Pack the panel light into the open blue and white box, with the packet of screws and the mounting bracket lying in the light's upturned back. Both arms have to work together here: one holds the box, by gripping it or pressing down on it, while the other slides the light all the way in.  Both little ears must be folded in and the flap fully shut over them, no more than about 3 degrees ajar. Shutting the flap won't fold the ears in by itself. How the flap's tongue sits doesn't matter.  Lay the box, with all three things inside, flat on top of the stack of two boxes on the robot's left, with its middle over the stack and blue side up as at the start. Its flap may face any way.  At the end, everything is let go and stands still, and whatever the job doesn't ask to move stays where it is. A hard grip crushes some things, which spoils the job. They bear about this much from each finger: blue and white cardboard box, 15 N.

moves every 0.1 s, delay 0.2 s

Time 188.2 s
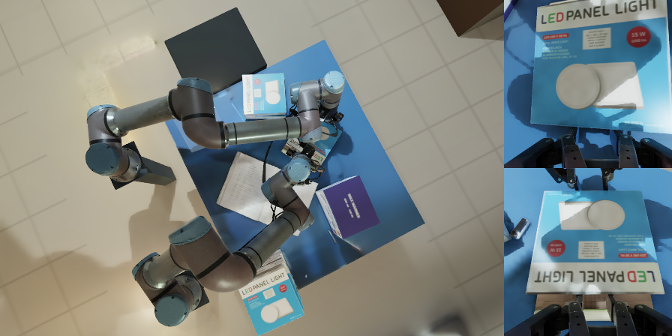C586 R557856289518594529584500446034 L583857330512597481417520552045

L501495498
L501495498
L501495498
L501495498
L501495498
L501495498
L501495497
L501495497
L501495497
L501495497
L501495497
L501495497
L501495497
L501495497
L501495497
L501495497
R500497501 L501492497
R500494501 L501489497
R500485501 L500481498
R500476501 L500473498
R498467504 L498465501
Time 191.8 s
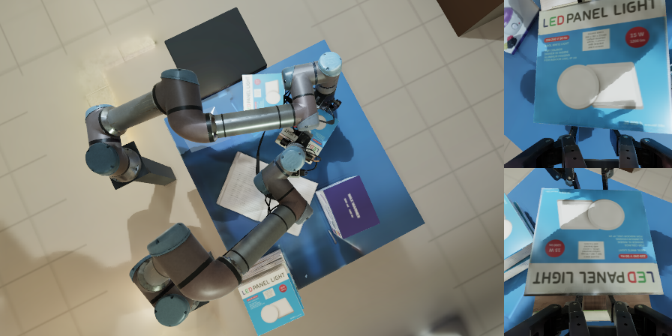C586 R549834296518594528584500445034 L574833336513598482417520552045

R500495502 L500495498
R500495502 L500495498
R497495504500499499500 L496495502500499499500
R495495507500497499500 L491495506500497499500
R492496509500496499500 L486495509500496499500
R491496511501495499500 L483495512500495499500
R490496511501494500500 L482495513500494499500
R489497512501494500500 L481495513500494500500
R489497512501493500500 L481496514500494500500
R489498512500493500500 L480496514500494500500
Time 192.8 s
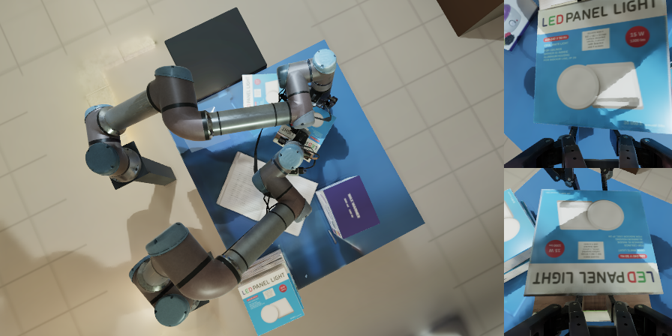C586 R546833298517594529586500449034 L570833339514597483415521548045

R491498510500495500500 L485496510500495500500
R491498510500495500500 L485495510500495499500
R491498510500495500500 L485495510500495499500
R490498511501494500500 L483495511499495499500
R490498512501494500500 L482495512499495499500
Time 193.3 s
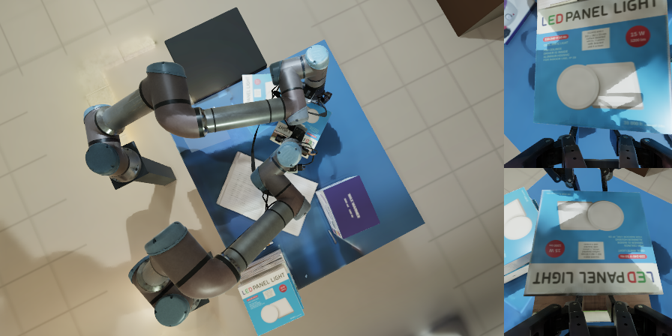C586 R544833300515594530589500454034 L565833343515598484412520543045

R489499513501494500500 L481496513499494500500
R489499513501494500500 L480496513500494500500
R489499513500494499500 L480496513500494500500
R489498513500493499500 L480496513500494500500
R491498510500495499500 L485496510500495500500
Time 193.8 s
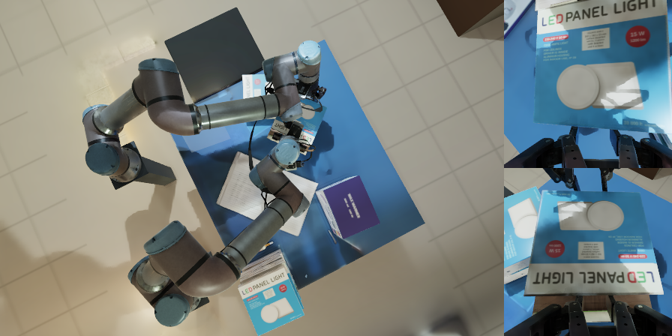C586 R541833303513594531591500459034 L559833348516597484410521538045

R492498510500495500500 L485496509500495499500
R491498511501495500500 L485496510500495499500
R490498512501494500500 L483495511500495499500
R489498513501494500500 L482495512500495499500
R489498513501494500500 L481495512500494500500
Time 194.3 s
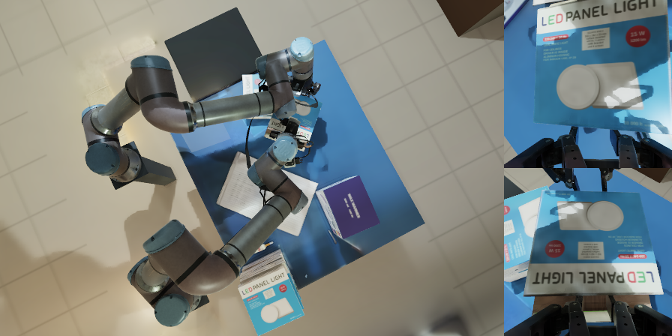C586 R538833306512594531593500464034 L554833351517598485408521533045

R489498513500493500500 L480496513500494500500
R489499513500493500500 L480496513500494500500
R489499513500493500500 L480496513499494500500
R489499514500493500500 L480496513499494499500
R489498514501494500500 L480496513500494499500
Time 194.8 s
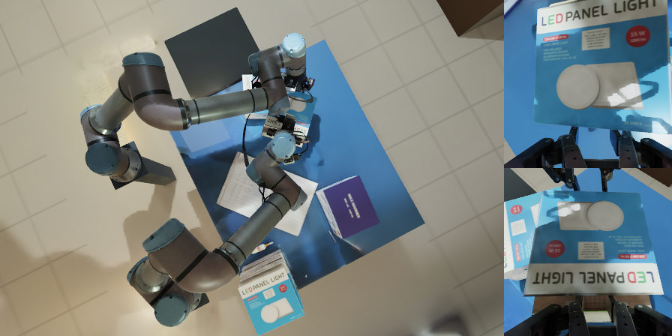C586 R535833309510594532595500470034 L548833355517598487406520527045

R489498514501494500500 L480496512500494499500
R489498514501494500500 L480496512500494499500
R488498514500493500500 L480496512500494500500
R488498514500493500500 L480496512500494500500
R488498514500493500500 L480496512500494500500
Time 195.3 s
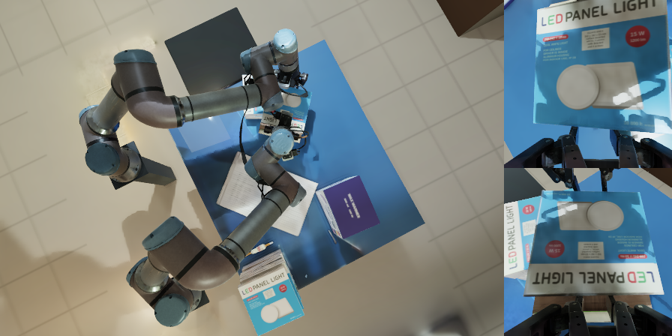C586 R532833313508594533597500476034 L542833360519597488404521521045

R489498514501494500500 L480496512500494500500
R489498514501494500500 L480496512500494499500
R489499514501494500500 L480496512500494499500
R489499514501493500500 L480496512499494499500
R488499515500493500500 L480496512499494500500
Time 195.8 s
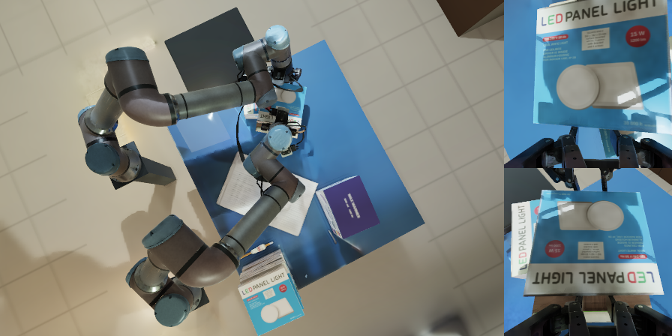C586 R529833316506594533598500483034 L536833364519598489403521515045

R488498515500493500500 L480496512499494500500
R488498515500493500500 L480496512500493500500
R488498515500493500500 L480496512500493499500
R489498514501494500500 L481496511500494499500
R488498514501494500500 L481496511500494499500
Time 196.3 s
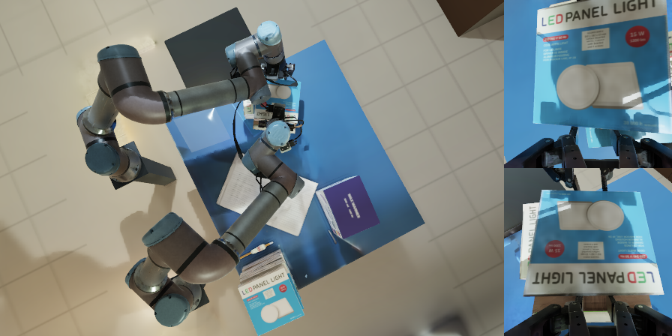C586 R526833320503594533599500489034 L530833368520598490402521508045

R488498514501494500500 L481496511500494499500
R488499515501493500500 L480496511500494500500
R488499515500493500500 L480496511500494500500
R489499515500493500500 L481496511500494500500
R489498514500494500500 L482497510500495500500
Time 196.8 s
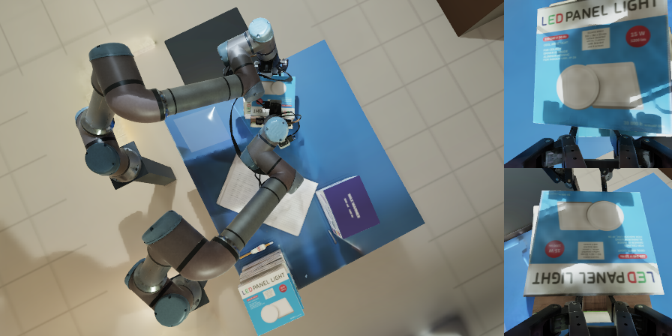C586 R523833324501594534600500496034 L523833372521597491402521502045

R490498513501495500500 L484497509500495499500
R490498512501495500500 L485497508500495499500
R491498511501495500500 L487497507500496499500
R492498510501496500500 L488496506500496499500
R492500509500497500500 L491498505
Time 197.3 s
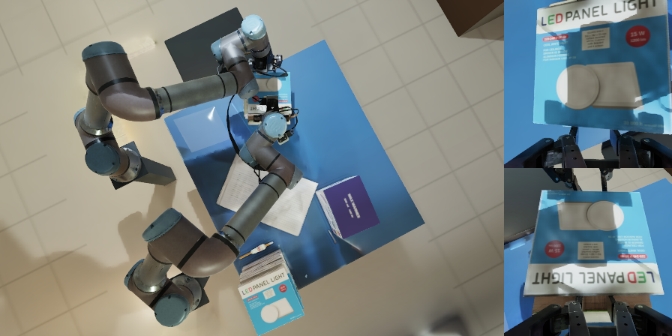C586 R520833327499594534600500501034 L518833375521598493402521496045

R493502508 L493500505
R493504507 L494502504
R494505506 L495502503
R494505506 L496502502
R495505505 L497502502
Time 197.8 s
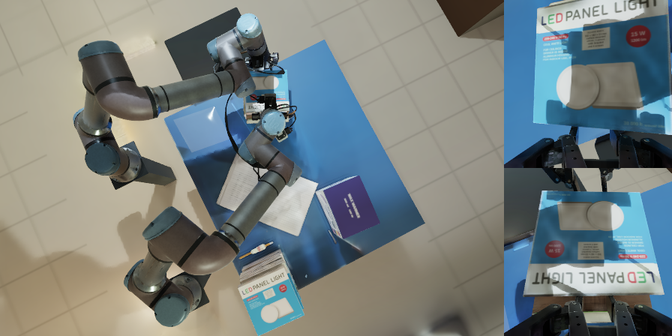C586 R518833329498594534600500504034 L515834377521597494402521493045

R495504505 L498502502
R496503505 L498502501
R496503504 L499502501
R497503504 L499502500
R497503503 L500503499
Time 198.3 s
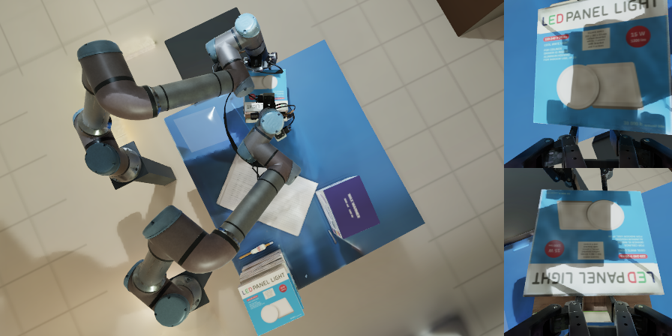C586 R517835330498594533600500504034 L514835378522597494403521493045

R498503502 L500503499
R498503502 L501503499
R498503502 L501503498
R498504502 L501503498
R498504502 L501503498
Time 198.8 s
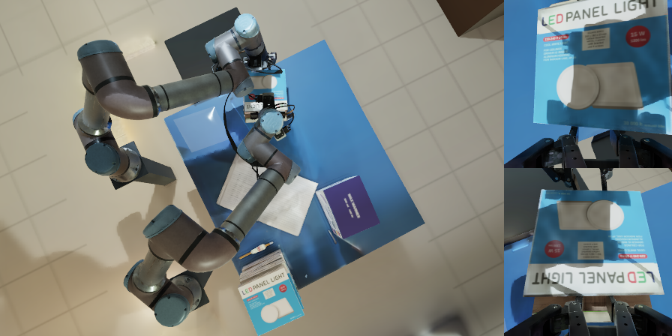C586 R517836331498594533600500504034 L513836379522597494403521493045

R498504502 L501503498
R498504502 L501503498
R497504501 L501504498
R497503501 L500503498
R497502501 L500503498
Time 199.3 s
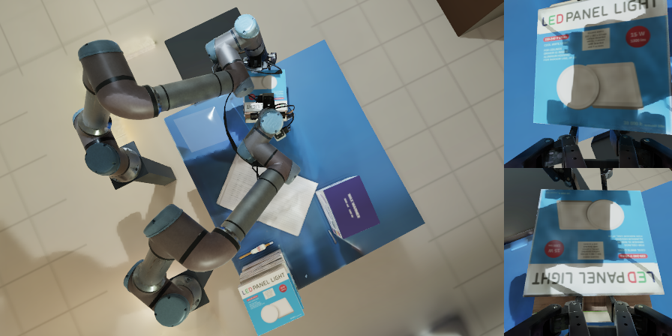C586 R517837331498594533600500504034 L513837379522597494403521493045

R498501501 L501501498
R498501501 L501501498
R498500502 L501500498
R498500502 L501500498
R498500502 L501500498
R498500502 L501500498
R498499502 L501500498
R498499502 L501500498
R499498500 L501500498
R499498498 L501500498
R499496493 L501500498
R500494489 L501499498
R501492484
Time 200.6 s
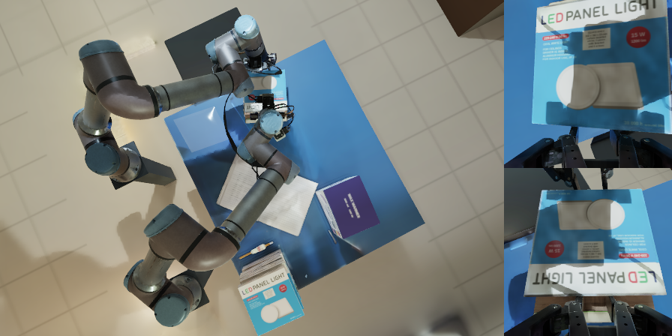C586 R517838331498594533600500504034 L513838379522597494403521493045

R502491481
R502493480
R502495479
R502496478
R502498478
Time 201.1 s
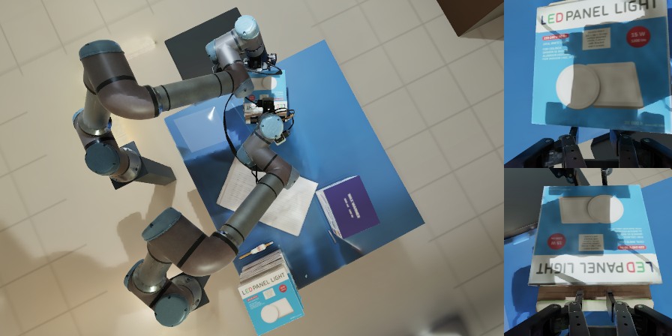C586 R517837326498594533600500505034 L513838378522597493403521493045

R501500479
R501503481
R501507486
R500512491
R500515495
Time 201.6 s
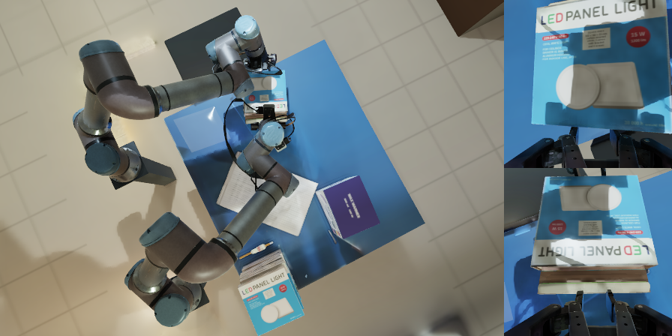C586 R517838320498594533600500505034 L514838378522597493403521493045

R500518497
R500519500
R500519502
R499513507
R499508511
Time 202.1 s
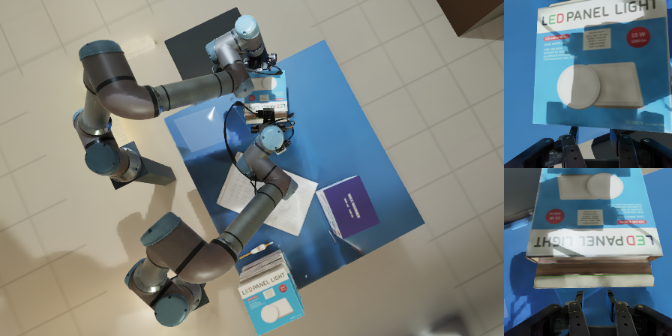C586 R518842318498594534600500505034 L514837378522597493403522493045

R498501513
R498494515
R498491514
R498489515
R497487515
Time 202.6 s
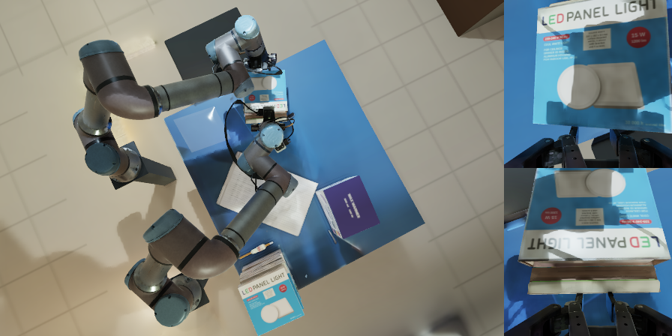C586 R518844321498594534600500504034 L514837378522597494403522493045

R498488514
R498487514
R498487514
R498488513
R498490512
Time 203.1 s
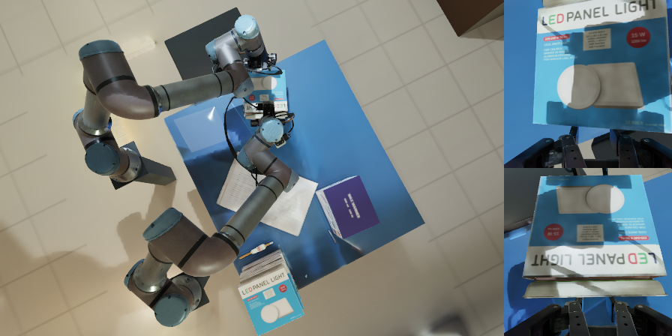C586 R517840325498594534600500505034 L514837378522597494403522493045

R498492511
R498494510
R499496507
R499497505
R499498503
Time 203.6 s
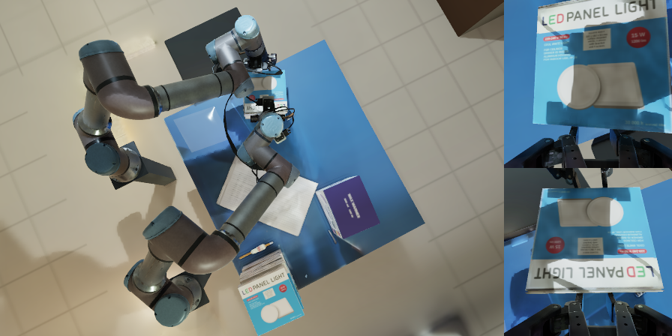C586 R517838329498594534600500505034 L514837378522597493403522493045

R499498503
R499498502
R499498502
R499498502
R499498502
R499494499 L499497503
R499491495 L499494506
R500471487 L499474514
R500452480 L499455522
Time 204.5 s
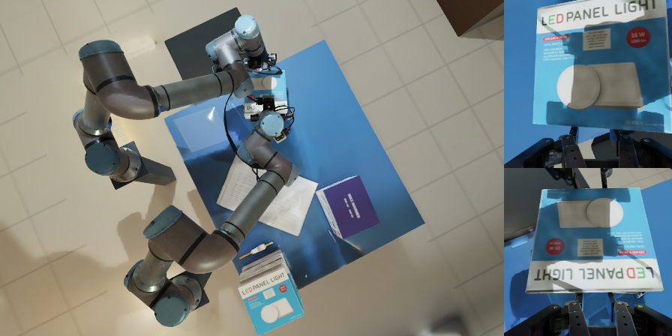C586 R517837329498594533600500504034 L514837378522597494403521493045

R501440475 L498441526
R501432473 L498432528
R501446479 L498446521
R500462485 L498462515
R500477492 L499477509
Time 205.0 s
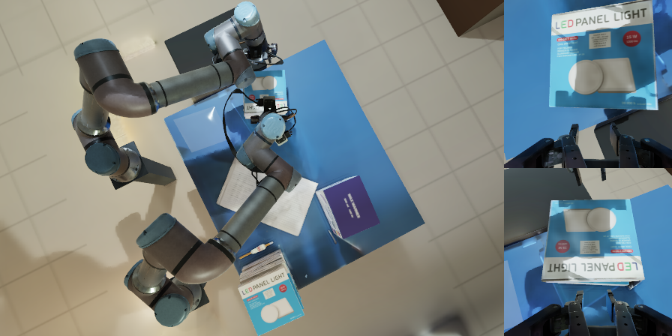C586 R517825324498594534600500505034 L513825384522597493402521493045

R500487496 L499488505
R500492498 L500493503
R500494499 L500496502
R500496500
R500498500
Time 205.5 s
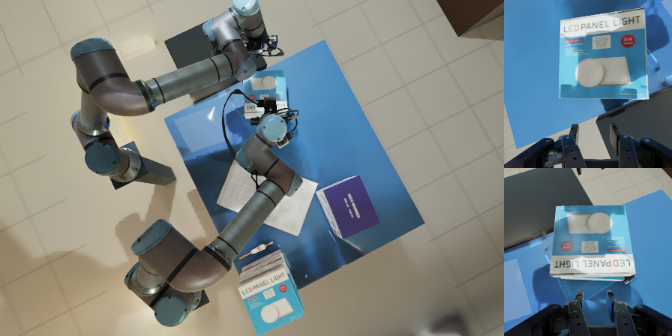C586 R517818321498594533600500505034 L513818387522597493403521493045

hold
L500502499
L500502499
L500502499
L500502499
hold
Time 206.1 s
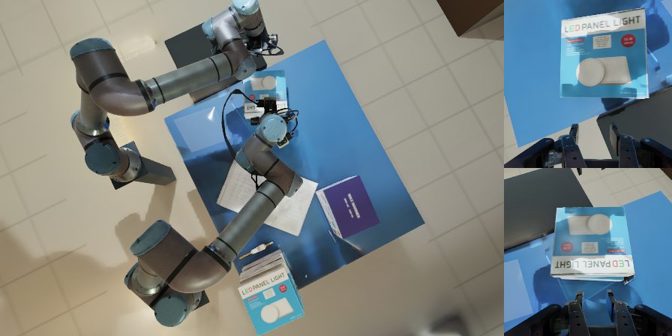C586 R517817321498594534600500505034 L513817387522597494403522493045

hold
hold
hold
hold
hold
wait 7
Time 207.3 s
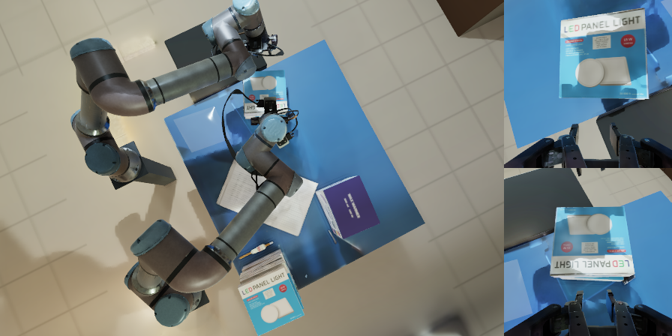C586 R517817321498594534600500505034 L513818387522597493403521493045

hold
hold
hold
hold
hold
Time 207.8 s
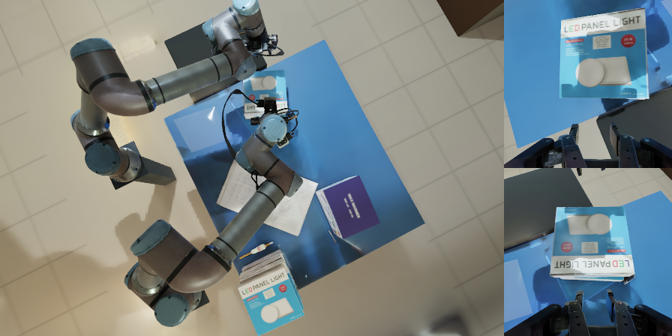C586 R517817321498594534600500505034 L513818387522597493403521493045

done
